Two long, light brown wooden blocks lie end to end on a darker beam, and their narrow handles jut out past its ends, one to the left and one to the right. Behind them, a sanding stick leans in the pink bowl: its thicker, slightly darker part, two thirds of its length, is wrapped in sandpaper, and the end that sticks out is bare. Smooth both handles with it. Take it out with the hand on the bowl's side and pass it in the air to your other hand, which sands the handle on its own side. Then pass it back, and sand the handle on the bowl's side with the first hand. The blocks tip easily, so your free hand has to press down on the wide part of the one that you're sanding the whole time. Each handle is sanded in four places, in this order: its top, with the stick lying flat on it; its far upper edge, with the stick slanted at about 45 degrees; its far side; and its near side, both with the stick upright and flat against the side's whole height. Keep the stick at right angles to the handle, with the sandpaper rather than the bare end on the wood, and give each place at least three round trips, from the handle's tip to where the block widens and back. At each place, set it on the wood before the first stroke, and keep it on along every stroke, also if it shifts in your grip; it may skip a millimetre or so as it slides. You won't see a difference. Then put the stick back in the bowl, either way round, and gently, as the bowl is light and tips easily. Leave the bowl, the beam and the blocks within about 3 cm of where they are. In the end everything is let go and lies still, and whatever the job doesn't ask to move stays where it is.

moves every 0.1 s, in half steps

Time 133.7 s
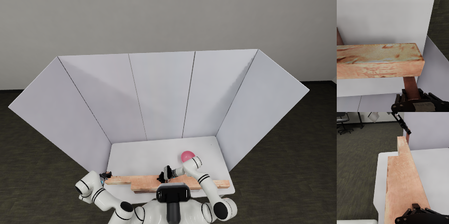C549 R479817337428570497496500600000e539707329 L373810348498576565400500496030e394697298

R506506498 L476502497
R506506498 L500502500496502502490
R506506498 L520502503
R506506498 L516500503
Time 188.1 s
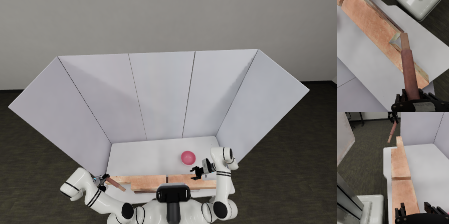C549 R546783337431573497497501600049e576678332 L384784330510590543436539434029e400662288

R502482504 L508496508496500496490
R500482504 L506496508498500496490
R500480506 L506496508498500496490
R500482506 L506496506496498496490
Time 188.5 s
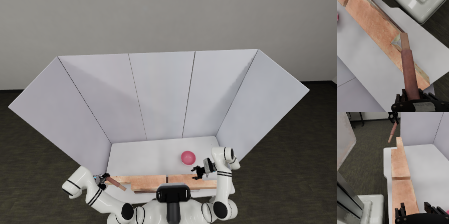C549 R548781337431573497497501600049e577677332 L385783331512590541439539431030e401662290

R498484506 L506496508496500496490
R498484504 L508496508
R496484504 L506498506498500498490
R494486504 L504498504
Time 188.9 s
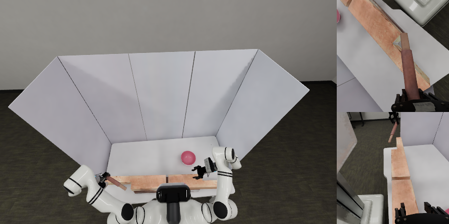C549 R549779337431573497497501600049e578676331 L386783332514591539441539430029e402662292

R494486504 L504498506498500496490
R494486504 L504498504
R492486504 L506498502
R492486504 L504498502
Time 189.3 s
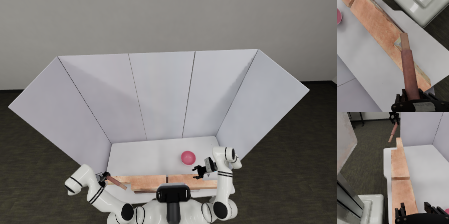C549 R550778337431573497497501600049e578675331 L386783332515591538441539429029e403663293

R492486504 L504498504498500498490
R492486504 L502498504
R494486502 L506498504498500498490
R494486502 L502498502
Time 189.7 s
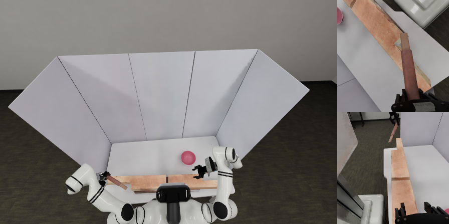C549 R550777337431573497497501600049e578674331 L386782332515591537443539428029e403663294

R492488504 L502498504498500498490
R492488504
R492486502 L502498502498498498490
R492486504
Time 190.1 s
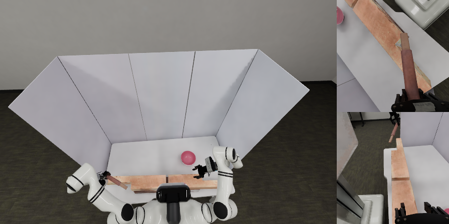C549 R550776337431573497497501600049e578674330 L386782333516592537443539427029e403663294

R492486504 L502498502498500498490
R494490502
R492492504
R492492504
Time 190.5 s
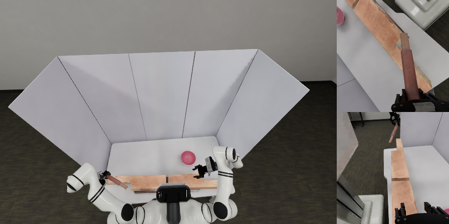C549 R550776337431573497497501600049e578673330 L386782333517592536444539427029e404663295

R492492504
R492492504
R494494502
R496496502
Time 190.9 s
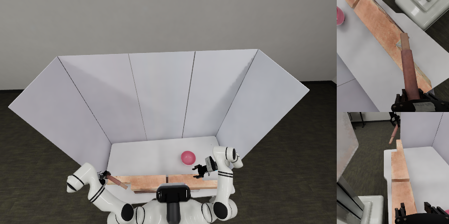C549 R550775337431572497497501600049e578673330 L386782333517592536444539427029e404663295

R498498502
hold
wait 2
L510502509500498496490e502504504
L540508532501496490490e507508518
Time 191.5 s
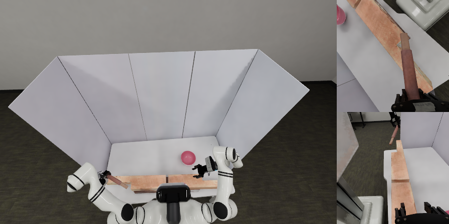C549 R549775337430572498497500600049e578673330 L388782334518591536446540426029e404664296

L583514559501494482490e516514535
L628518579500490472490e527518552
L664522583494488466490e541524564
L696524577488488461490e554526571
